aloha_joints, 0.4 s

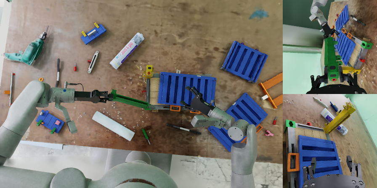R joints -6 45 3 -114 3 -8 58, 404 -147 148, 44 81 -40, 77 -10 63, 71. L joints -54 87 69 -105 2 -62 -9, 335 174 246, 14 -97 -21, -28 17 -95, 24. Camera 265 32 1150, 12 2 -99, 16 -99 0
[-0.944, 1.511, 1.210, -1.838, 0.033, -1.085, -0.158, 0.34, -0.100, 0.783, 0.051, -1.989, 0.058, -0.138, 1.013, 1.00]

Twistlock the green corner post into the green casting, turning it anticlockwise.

[-1.033, 1.375, 1.128, -1.841, 0.189, -1.128, -0.225, 0.00, -0.100, 0.783, 0.051, -1.989, 0.058, -0.138, 1.013, 1.00]
